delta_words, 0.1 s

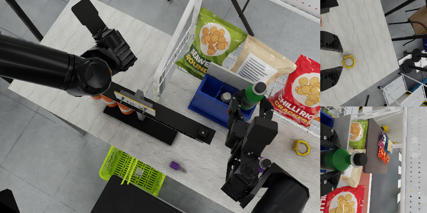R 239 730 231, 30 40 86, 94 0 -33, 46. L -164 804 413, -27 83 49, 79 -10 60, 33. Camera 975, 0 96 26, 100 0 0

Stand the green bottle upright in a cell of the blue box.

R down 17 near 1 tipaway 0 close 11 L right 0 close 1
